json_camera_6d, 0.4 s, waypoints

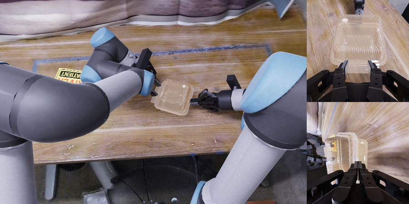R 158 -1 1046, -81 4 59, 51 55 66, 1. L 7 -54 1054, 61 54 58, -30 83 -47, 38. Camera 965, -1 -49 -87
{"right": {"position": [0.158, -0.001, 1.046], "rotation": [0.296, -0.834, 0.466, 0.511, 0.551, 0.660], "gripper": 0.001}, "left": {"position": [0.007, -0.054, 1.054], "rotation": [0.731, -0.115, -0.672, -0.296, 0.834, -0.465], "gripper": 0.038}}

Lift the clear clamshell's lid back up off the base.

{"right": {"position": [0.152, -0.011, 1.032], "rotation": [0.297, -0.831, 0.470, 0.652, 0.536, 0.536], "gripper": 0.000}, "left": {"position": [0.007, -0.053, 1.053], "rotation": [0.731, -0.117, -0.672, -0.296, 0.834, -0.466], "gripper": 0.038}}
